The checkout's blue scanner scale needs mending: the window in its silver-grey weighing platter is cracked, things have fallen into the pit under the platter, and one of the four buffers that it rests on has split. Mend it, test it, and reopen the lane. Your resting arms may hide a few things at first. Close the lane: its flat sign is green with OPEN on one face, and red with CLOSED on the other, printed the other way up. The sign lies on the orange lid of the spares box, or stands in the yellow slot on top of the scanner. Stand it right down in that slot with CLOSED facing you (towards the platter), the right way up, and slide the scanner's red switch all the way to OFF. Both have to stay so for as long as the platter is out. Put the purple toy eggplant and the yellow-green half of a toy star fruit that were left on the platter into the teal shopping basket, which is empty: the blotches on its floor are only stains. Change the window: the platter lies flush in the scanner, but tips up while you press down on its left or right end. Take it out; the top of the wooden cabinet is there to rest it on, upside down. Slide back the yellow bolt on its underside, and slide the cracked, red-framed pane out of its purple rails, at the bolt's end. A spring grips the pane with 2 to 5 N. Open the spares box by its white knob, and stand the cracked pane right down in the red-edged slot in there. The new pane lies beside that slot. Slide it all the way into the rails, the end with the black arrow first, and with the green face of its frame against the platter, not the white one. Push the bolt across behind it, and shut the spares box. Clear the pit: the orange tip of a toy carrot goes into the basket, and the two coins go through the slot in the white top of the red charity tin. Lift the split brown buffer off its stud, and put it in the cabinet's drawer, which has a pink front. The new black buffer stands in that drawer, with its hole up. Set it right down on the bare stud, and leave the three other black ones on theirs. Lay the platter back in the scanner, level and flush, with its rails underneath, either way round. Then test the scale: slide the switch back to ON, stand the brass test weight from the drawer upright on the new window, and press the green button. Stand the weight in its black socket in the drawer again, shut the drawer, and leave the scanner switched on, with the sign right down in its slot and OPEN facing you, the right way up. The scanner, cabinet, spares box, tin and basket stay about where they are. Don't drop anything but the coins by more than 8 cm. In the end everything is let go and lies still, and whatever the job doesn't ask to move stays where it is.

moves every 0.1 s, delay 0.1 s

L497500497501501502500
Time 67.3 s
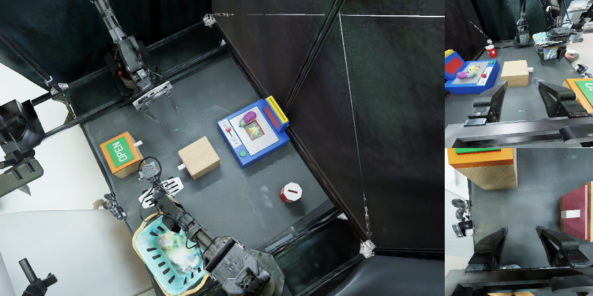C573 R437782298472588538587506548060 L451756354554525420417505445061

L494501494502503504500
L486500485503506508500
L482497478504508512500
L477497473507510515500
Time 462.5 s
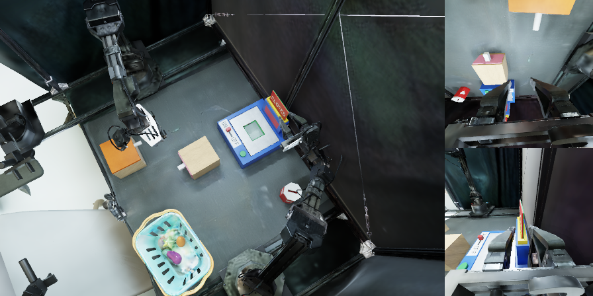C573 R551750358451502587587500549029 L444754346517598510446501584044

R500495503 L487499501
R500495503 L487499501
R500495503 L487500501
R500497502 L487500501
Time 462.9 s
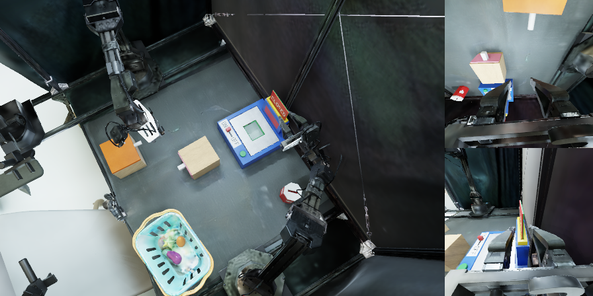C573 R551749359451501587587500549029 L443752348517598510446501584044

L488501500
L489503498
L490504497
R500500500500500501494 L491505496
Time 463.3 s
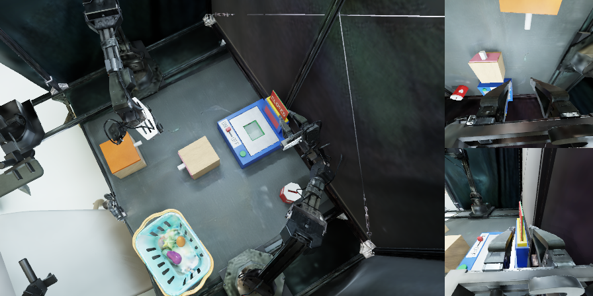C573 R551749359451501587587500549029 L442751349517598510446501584044

R500500500500500501494 L491505495
R500500500501500500488 L493505496
R500499500501500500488 L496504497
R500500499500499500489 L499503499
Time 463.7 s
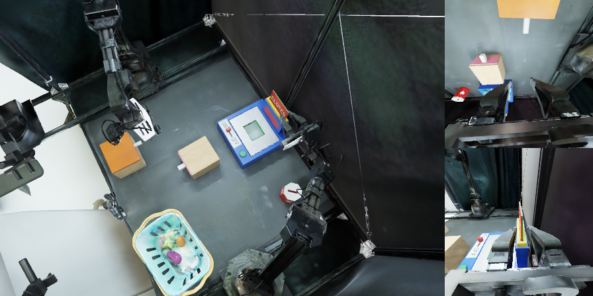C573 R552749359452500587587501548016 L440752348517598511447500585044

R500499500500500500491
R500500500500500499493
R500501500500500500495
hold
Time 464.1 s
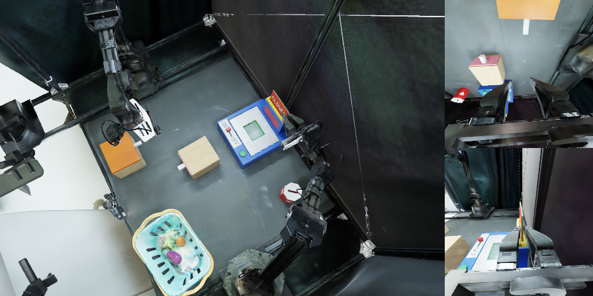C573 R551749359451500587587501549004 L440752348517598511447499585044

hold
hold
R500501499500500500504
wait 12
R500498500
R500495500
R500488500
R499482500
R500477500
R500472500
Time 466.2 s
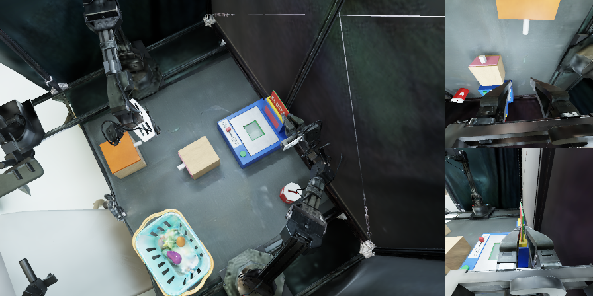C573 R551748359451501587587503549004 L440752348516598511447499585044

R499474500496500509500
R498476501491499519500
R498480501483499534500
R496480501478498544500
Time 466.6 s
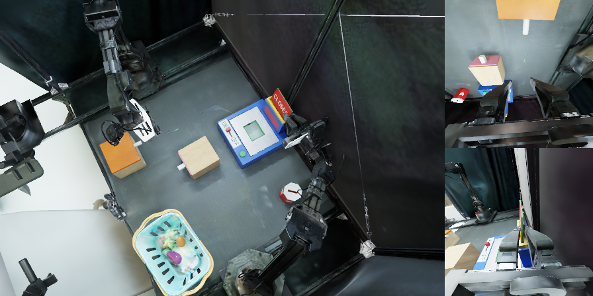C573 R553745359453502588584531544004 L440752348516598511447499585044

R494483501475498549500
R497484502474499550500
R499486502474499550500
R499487502474499549500
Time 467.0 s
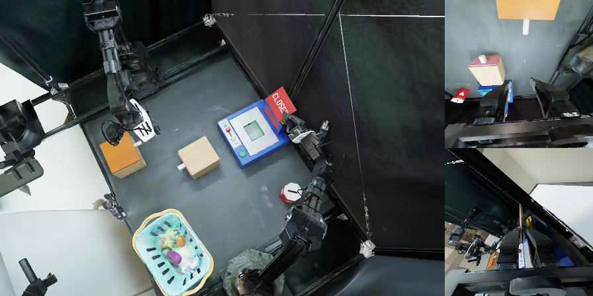C573 R552743359451502587541589521004 L440752348516598511447499585044

R501488502474500549500
R503490502473501549500
R504490502473501550500
R504492502472500550500
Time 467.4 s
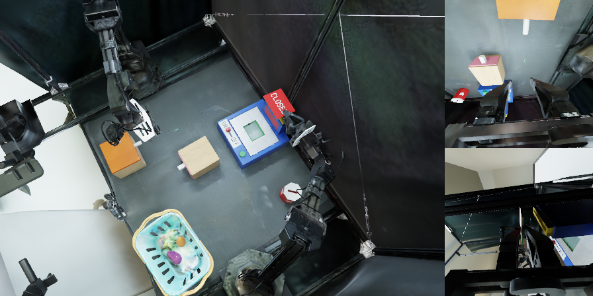C573 R552741360450501587476596486004 L440752348516598511447499585045

R503493501472500550500
R503494501472500549500
R502495500472500549500
R502496500472500550500
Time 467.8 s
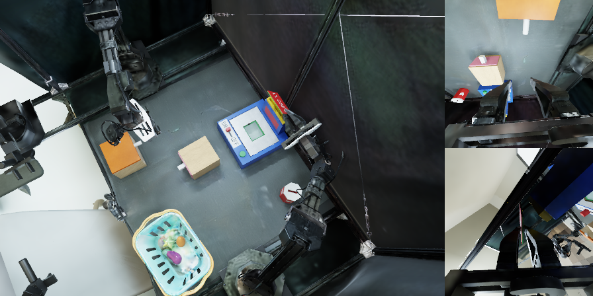C573 R554742361450500587424549457004 L440752348516598511447499585044

R500494500477500541500
R499494500482500533500
R500495500496500521500
R500496500507500512500
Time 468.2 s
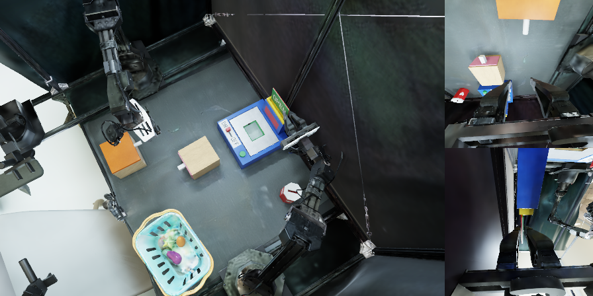C573 R554743360451498587413500451003 L440752348517598511447499585044

R499498501508500506500
R499499501504500503500
R498498501
R499498500
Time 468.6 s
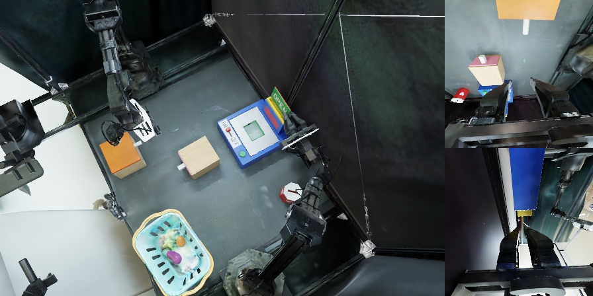C573 R554743361452490587413499451003 L440752348517598511447499585045

R498498501
R498498501
hold
hold
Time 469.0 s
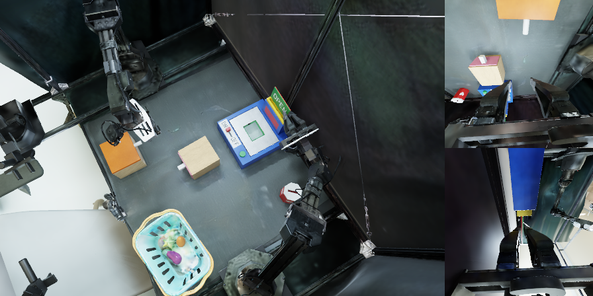C573 R554743361452490587413499451003 L440752348517598511447499585044

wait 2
R500500499503500501500
R500502498505499503500
R500502498504499503500
hold
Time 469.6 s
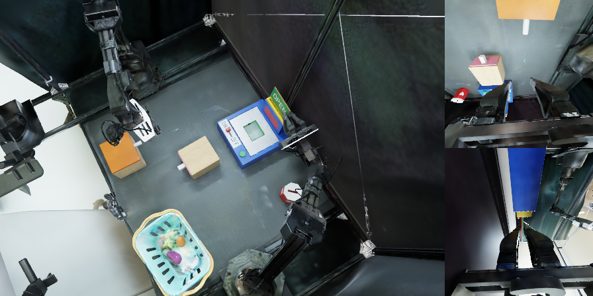C573 R554743360451486586413499451003 L440752348517598511447499585044

hold
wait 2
R500501500
R501503500
R500505500499501500500
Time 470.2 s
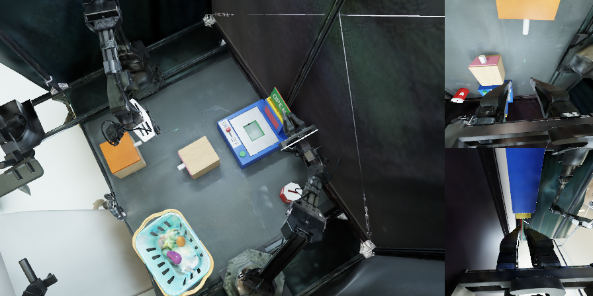C573 R554743360451485586413499450003 L440752348517598511447499585045

R500506500
R500507500
R500508499
R501506497
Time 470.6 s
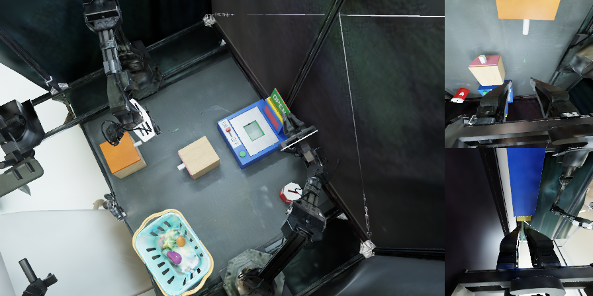C573 R554745360452485586413499451003 L440752348517598511447499585045

R502504495
R502505497497500499500
R501505498496500498500
R500504500494500497500
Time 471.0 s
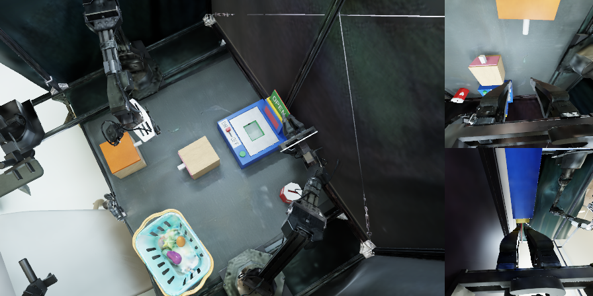C573 R554747360452487587413499451004 L440752348517598511447499585045

R499501501493500496500
R498498502494500496500
R498498503495500496500
R498498502497500497500
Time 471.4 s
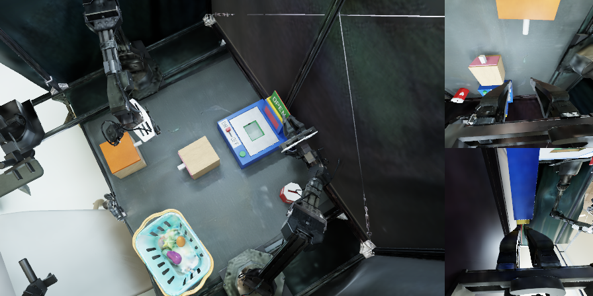C573 R554748360452493587413498451004 L440752348517598511447499585045

R498497502
R498498502
R498498502
R498498502
R498498502
R498498502
R498498502
R498496502
R498495502
R498491502
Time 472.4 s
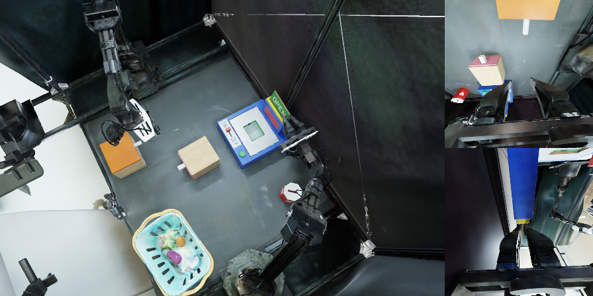C573 R554748360452495587413498451004 L440752348517598511447499585045

R498489502
R498486502
R497483502
R497483502
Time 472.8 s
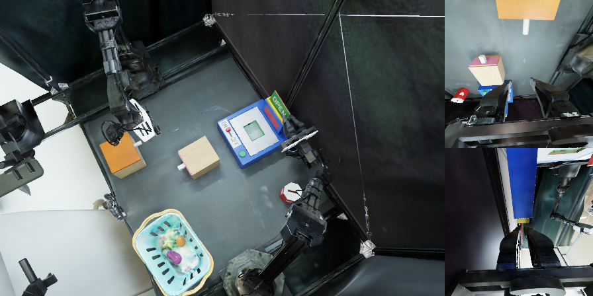C573 R554748360452497588412497452004 L440752348517598511447499585045

R498482502
R498484501
R498484501
R499486501
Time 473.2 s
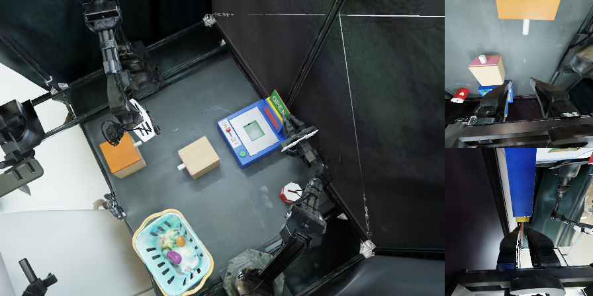C573 R554747360452498588412496452004 L440752348517598511447499585045

R499486501
R499486501
R499486501
R499488501
R500493501
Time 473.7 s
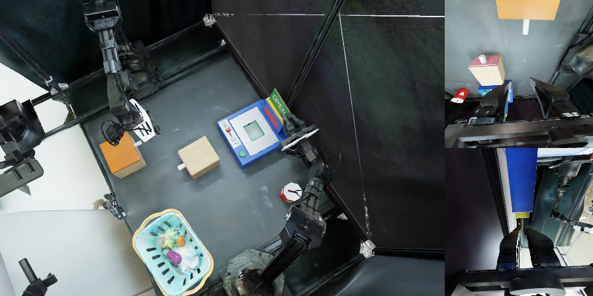C573 R554744360452497587413498452004 L440752348517598511447499585045

R499498500
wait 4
R500501500
R499503500
R500504500
R501508500
R501509499
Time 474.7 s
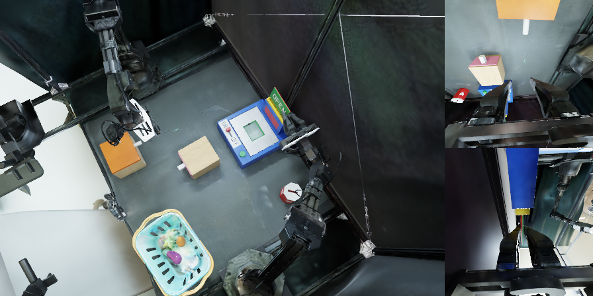C573 R554743360451496587413499451004 L440752348517598511447499585045

R501510499
R502512497
R504513496
R504515496496500501500
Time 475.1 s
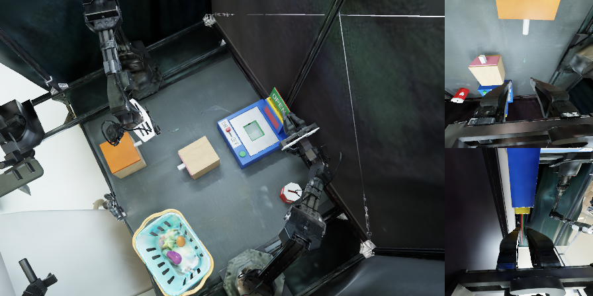C573 R553743360451495587413501451004 L440752348517598511447499585045

R504516497495500500500
R504517499492501499500
R504515501491501498500
R503511502493501498500
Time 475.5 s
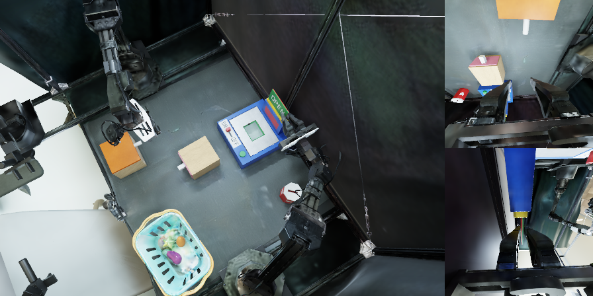C573 R553745360450501587413499451004 L440752348517598511447499585045

R502508502494501498500
R503509501496501499500
R502508500
R502508500
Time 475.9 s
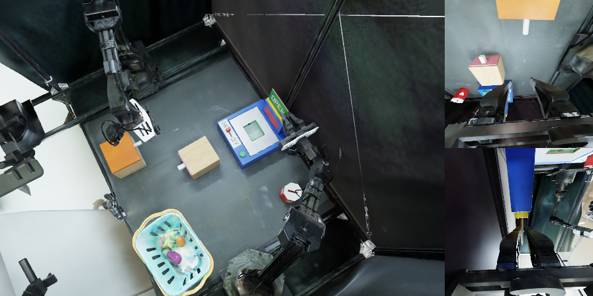C573 R553746360451505587413499451004 L440752348517598511447499585045

R502507500
R502507500
R501508499
R501506499
R502506500
R501506499
R502505500
R501505500
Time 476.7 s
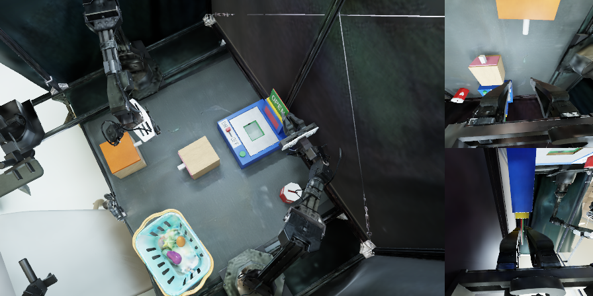C573 R554746360451506587413498451004 L440752348517598511447499585045

R500504500
hold
hold
hold
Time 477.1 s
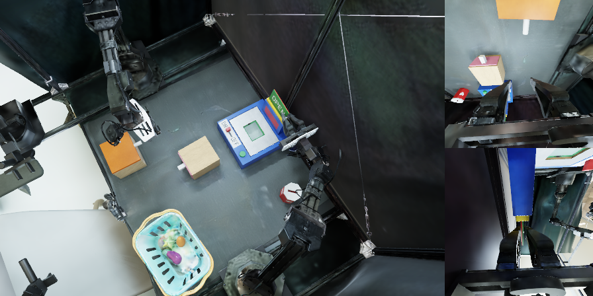C573 R554747360451506587413498451004 L440752348517598511447499585045

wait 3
R499498500
R500497500
R499494500
R500491500
R500488499
R499485499502500499500
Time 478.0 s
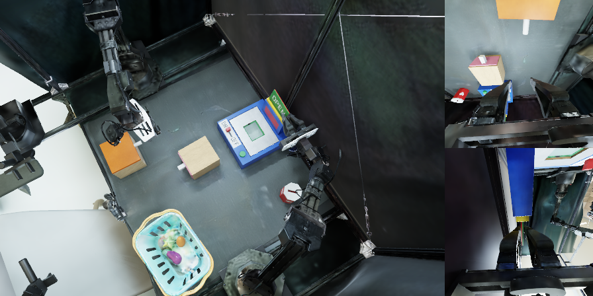C573 R554748360451507587413496452004 L440752348517598511447499585045

R500483499503499499500
R500483499504500499500
R501484499504500499500
R500484499504500499500
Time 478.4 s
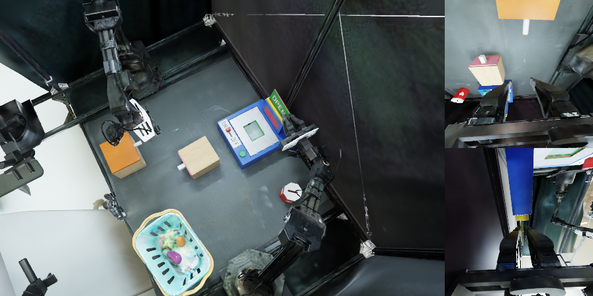C573 R554747360452507587413496452004 L440752348517598511447499585045

R500485499503500499500
R500485499503500499500
R499486500503499499500
R500489499
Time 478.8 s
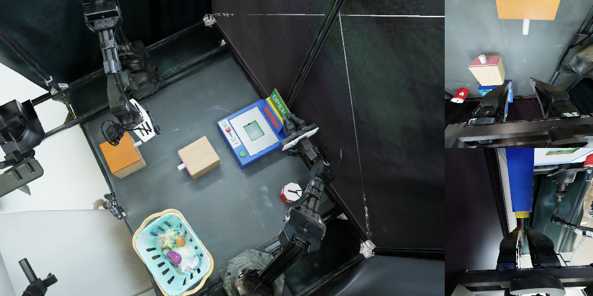C573 R554745360451506587413497451004 L440752348517598511447499585045

R501493500
R502495500
R501497501
R501498501
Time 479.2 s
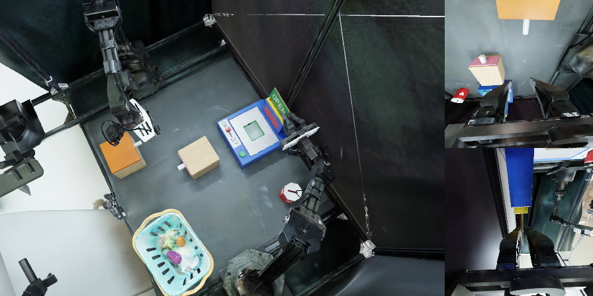C573 R553744360451505587413498451004 L440752348517598511447499585045

hold
hold
R502501500
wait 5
R500501500
R500504500499501500500
R499505500
R500507500499501499500
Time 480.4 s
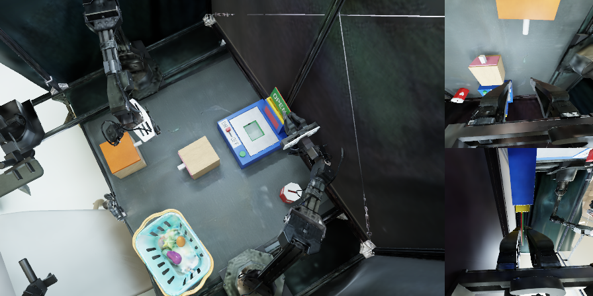C573 R554743360451505587413498451004 L440752348517598511447499585045

R499509499499501498500
R499511499
R499512498
R499511496
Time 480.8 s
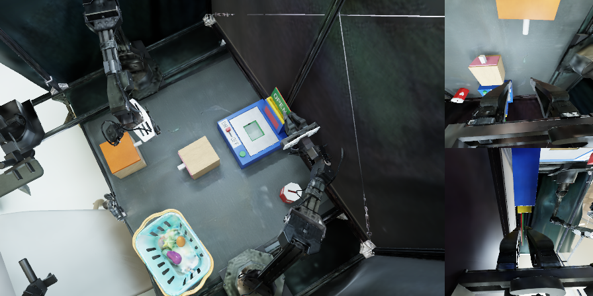C573 R554744360452505588412500452004 L440752348517598511447499585045

R500511495498501500500
R501510495
R500509496496501499500
R500510498495500498500
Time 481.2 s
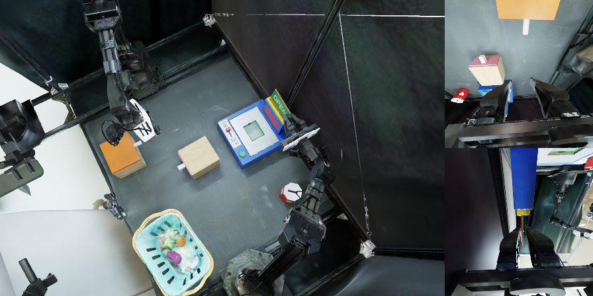C573 R555745359452507588412500452004 L440752348517598511447499585045

R498509500493500497500
R497509502493500497500
R498506502494500496500
R498502502496500497500
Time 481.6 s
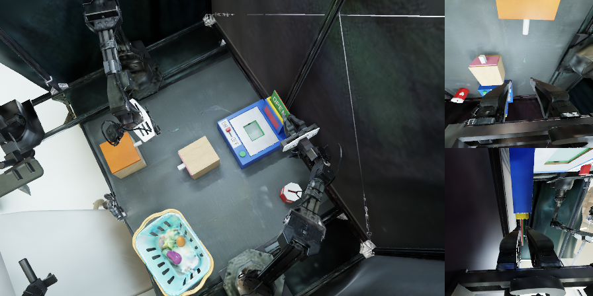C573 R554748360453515587412499452004 L440752348517598511447499585045

R498500502498500497500
R498500502
hold
hold
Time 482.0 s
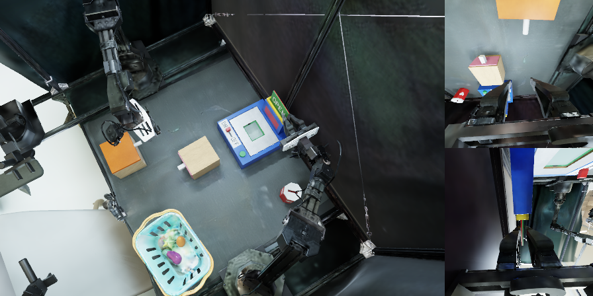C573 R554748360453517587412499452004 L440752348517598511447499585045

hold
hold
hold
hold
